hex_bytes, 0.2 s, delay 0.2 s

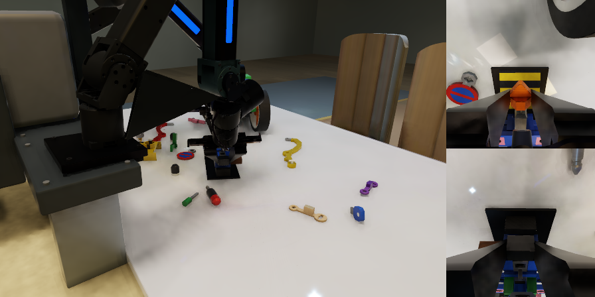R 0 333 744, -4 86 50, -99 1 -10, 26. L -19 330 941, 3 97 -23, 99 -1 11, 25. Camera 383, 0 37 93, 100 0 0

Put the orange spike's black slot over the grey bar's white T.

800800800800800800D658097F4801800800800DAE
